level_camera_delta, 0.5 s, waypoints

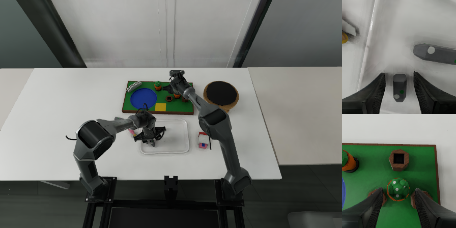R 41 811 649, 2 87 49, 100 0 -4, 50. L -103 886 378, 0 100 0, 93 0 37, 45. Camera 907, 0 86 52, 100 0 0

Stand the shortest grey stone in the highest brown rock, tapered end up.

R498481489500500500501 L500500500500500500499
